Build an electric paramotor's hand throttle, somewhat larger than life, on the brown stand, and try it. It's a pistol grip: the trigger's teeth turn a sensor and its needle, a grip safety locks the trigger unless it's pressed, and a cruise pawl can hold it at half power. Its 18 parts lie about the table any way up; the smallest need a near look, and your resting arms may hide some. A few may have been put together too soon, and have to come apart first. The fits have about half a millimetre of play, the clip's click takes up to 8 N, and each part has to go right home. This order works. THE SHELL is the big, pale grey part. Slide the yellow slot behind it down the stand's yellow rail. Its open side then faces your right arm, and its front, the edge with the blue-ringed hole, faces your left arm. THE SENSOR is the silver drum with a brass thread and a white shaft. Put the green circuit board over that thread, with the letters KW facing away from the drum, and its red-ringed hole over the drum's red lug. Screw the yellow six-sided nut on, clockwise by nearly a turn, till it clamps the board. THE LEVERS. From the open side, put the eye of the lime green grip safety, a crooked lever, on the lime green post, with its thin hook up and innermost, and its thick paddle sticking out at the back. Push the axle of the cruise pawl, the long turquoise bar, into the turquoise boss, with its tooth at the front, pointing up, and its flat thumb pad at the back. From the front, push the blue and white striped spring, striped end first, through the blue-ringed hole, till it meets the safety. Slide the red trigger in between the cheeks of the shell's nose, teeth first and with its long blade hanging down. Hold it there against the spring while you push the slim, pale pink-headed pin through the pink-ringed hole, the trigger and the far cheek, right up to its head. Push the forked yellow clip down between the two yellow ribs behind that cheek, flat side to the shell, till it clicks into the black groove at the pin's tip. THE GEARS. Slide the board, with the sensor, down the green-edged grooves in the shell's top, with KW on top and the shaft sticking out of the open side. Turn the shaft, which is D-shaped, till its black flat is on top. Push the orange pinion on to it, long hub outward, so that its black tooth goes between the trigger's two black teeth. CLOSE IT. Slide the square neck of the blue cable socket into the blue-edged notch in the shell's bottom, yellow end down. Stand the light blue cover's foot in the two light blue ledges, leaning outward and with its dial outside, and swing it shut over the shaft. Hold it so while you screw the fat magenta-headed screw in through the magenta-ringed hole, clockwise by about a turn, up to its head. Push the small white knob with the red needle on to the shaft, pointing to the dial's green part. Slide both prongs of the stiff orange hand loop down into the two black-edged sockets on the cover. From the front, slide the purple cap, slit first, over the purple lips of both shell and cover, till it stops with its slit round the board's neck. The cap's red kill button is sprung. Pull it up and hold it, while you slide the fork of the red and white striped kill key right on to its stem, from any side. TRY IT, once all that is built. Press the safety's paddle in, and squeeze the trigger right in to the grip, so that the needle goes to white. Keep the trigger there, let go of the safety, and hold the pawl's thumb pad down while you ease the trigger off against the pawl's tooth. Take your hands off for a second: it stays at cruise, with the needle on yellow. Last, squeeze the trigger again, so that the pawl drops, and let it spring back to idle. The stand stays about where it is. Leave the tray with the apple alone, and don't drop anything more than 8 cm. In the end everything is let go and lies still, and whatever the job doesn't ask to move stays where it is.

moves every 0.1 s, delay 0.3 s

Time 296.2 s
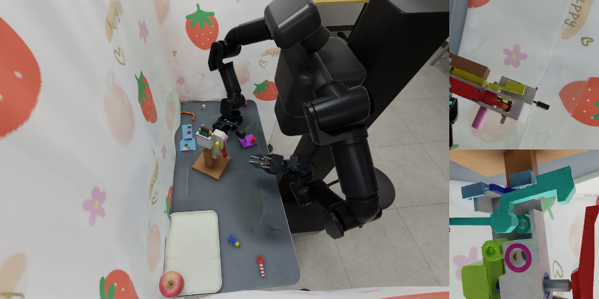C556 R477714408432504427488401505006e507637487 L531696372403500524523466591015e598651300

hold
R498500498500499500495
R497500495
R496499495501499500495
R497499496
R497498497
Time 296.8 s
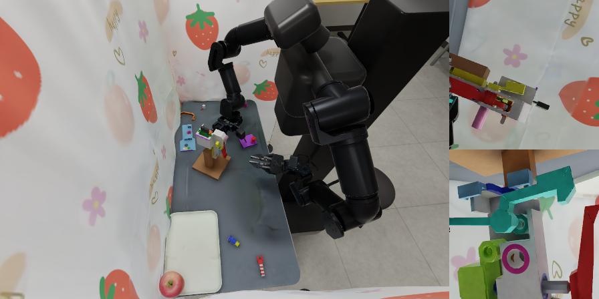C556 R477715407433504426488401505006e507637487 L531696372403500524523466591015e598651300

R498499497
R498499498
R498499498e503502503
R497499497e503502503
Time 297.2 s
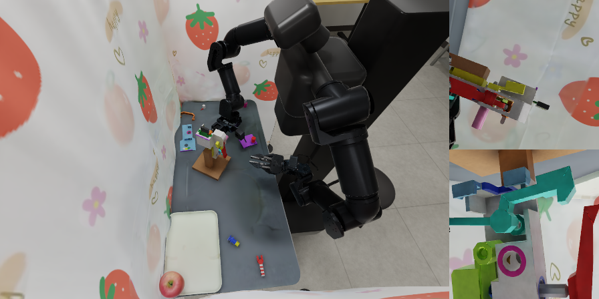C556 R476715405433505426488401504006e506637486 L531696372403500524523466591015e598651300

R497499496
R500500500
R500500500
hold
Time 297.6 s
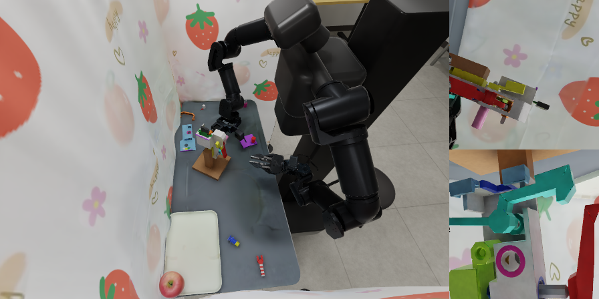C556 R475714405433505426488401504006e507638487 L531696372403500524523466591015e598651300

hold
R501500503
R503500505
R502500504
R501500502
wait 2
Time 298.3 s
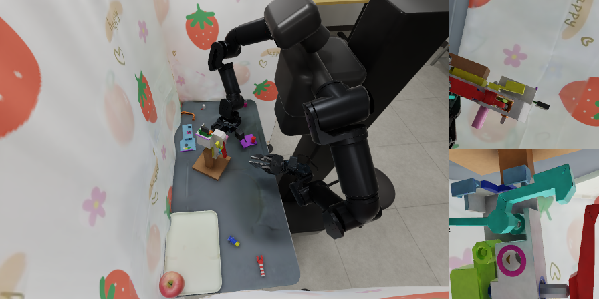C556 R476714405433505426488401504006e507638487 L531696372403500524523466591015e598651300

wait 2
R500500501500501500495
R501500502501503499495
R501500502501504499495
R501499501500504499495
hold
R499500499
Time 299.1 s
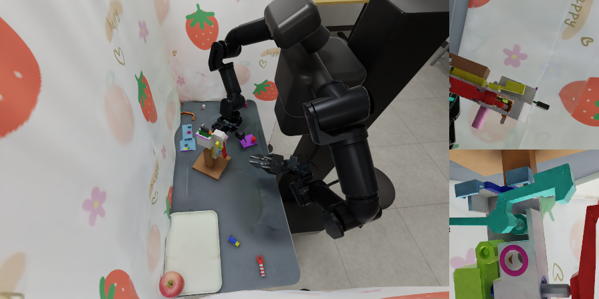C556 R476714406431506427488401504006e508638488 L531696372403500524523466591015e598651300

R498500498
R498500498
R499500497
R498501497
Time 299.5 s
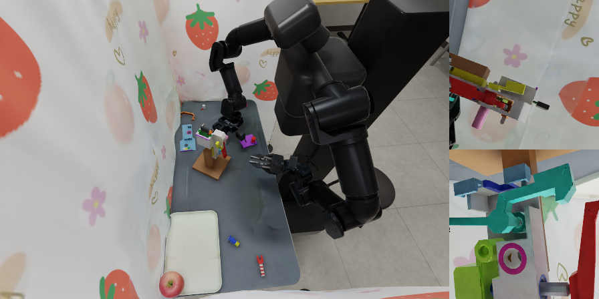C556 R476714406430506429487401504006e508638488 L531696372403500524523466591015e598651300

R498501497
R499500497
R498500495
R497500493
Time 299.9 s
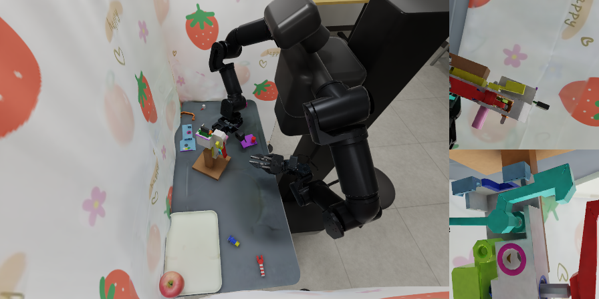C556 R476714406429506429487401504006e508638487 L531696372403500524523466591015e598651300

R497500493
R497500495
R498501496
R498500497
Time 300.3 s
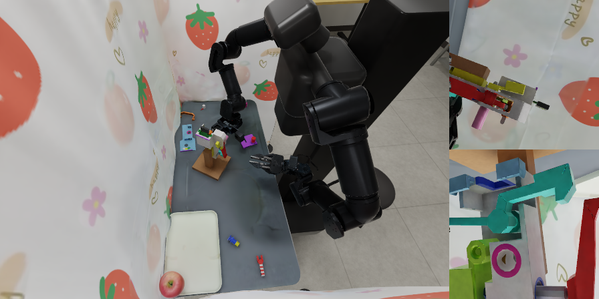C556 R475714404430506429487401504006e508639486 L531696372403500524523466591015e598651300

R498500497
R498500497
R498500497
R498500498
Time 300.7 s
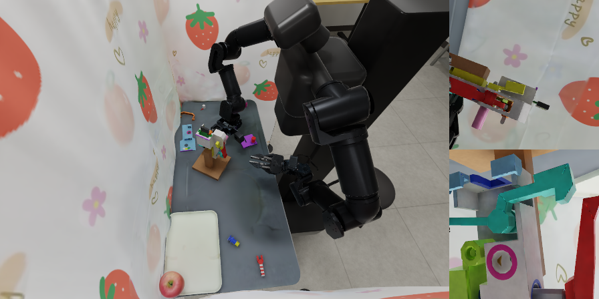C556 R474714403430506429487401504006e507639485 L531696372403500524523466591015e598651300

R499500498
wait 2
R499500499500500500514 L500500500500500500524
R499500499500500500509 L500501500500500500524
R508500508500500500506 L493506491496502494517
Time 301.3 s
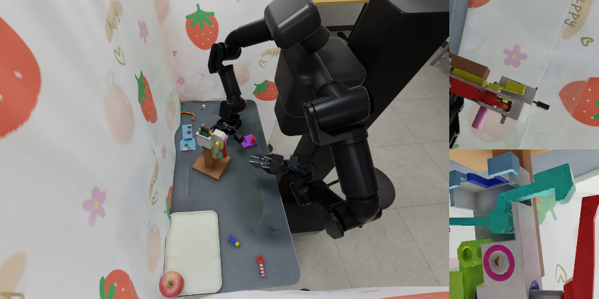C556 R474714402430506429487401504006e507639485 L531696372403500524523466591015e598650300

R516499516 L487510482492505488505
R521500522 L484509478490507486500
R522500523 L484509479490507486500
R514501514 L485508478491506486500
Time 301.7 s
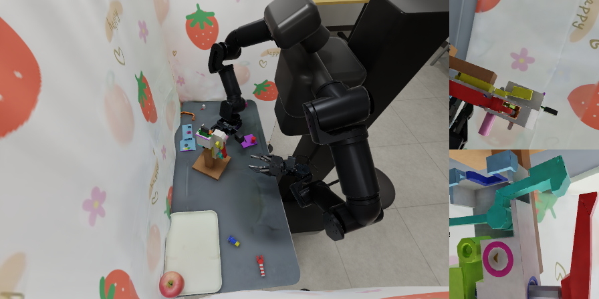C556 R476713403430505429488401505015e508639486 L530699369404508526522468592039e596648297

R505502506 L485508477491506487500
L487507477491506487500
L488506475490506486500
Re505502506 L489506474490507486500
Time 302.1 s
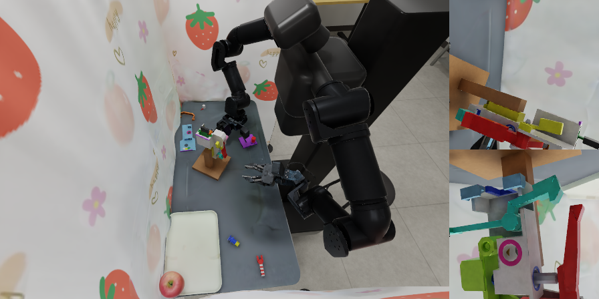C556 R482713410429506429487401504015e510638491 L524704359411533531524476594039e589634283

Re506502507 L488504473490506487500
R500501502 L489504473490506487500
R500500500 L490504474491506488500
L490504472491506488500
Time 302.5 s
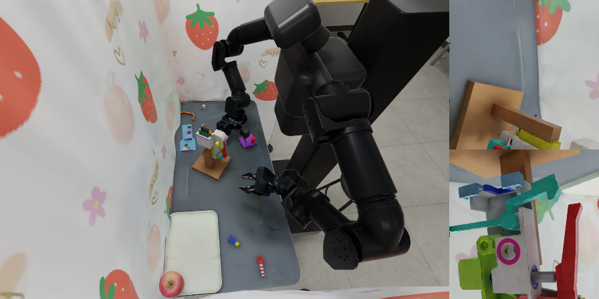C556 R482713410430506429487401504015e510638491 L521709348424557532528484595039e583619275

L491504472490506487500
L490503471490506487500
L489502472491506487500
L489503471490506488500
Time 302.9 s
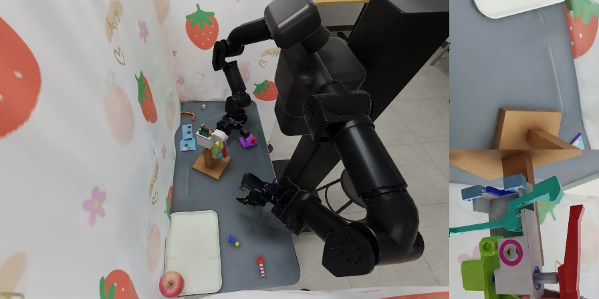C556 R482713410429506429487401504015e511639492 L519713337442576529534490594039e580607272

L489503471490506488500
L490504471490506487500
L488504472490506488500
Re504502504 L487504473491505488500
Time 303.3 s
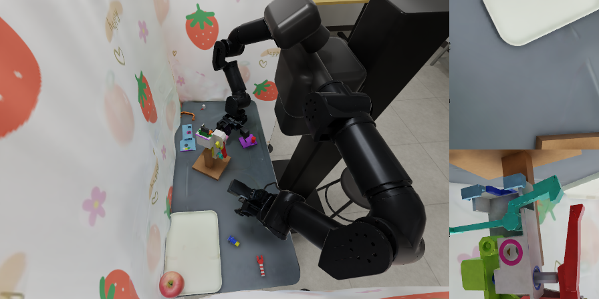C556 R482713410429506429487401504015e511639492 L519716324462590521541496591039e577603271

Re504502504 L489505473491505487500
L489506473491505487500
L488506474491505487500
L489507477492505488500
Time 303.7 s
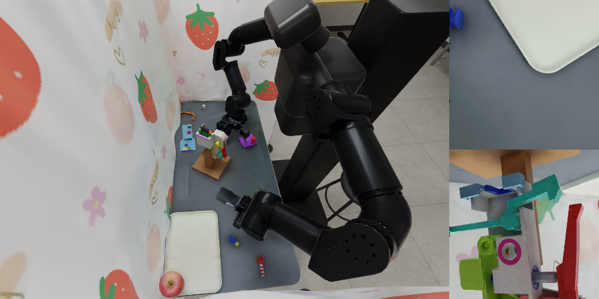C556 R482713410430506429487401504015e512639493 L518719312484598509548499587039e573609272

L491507481493505490500e479525512
L495507486495503492500e483517509
L497509494497502495500
L499510495498501497500
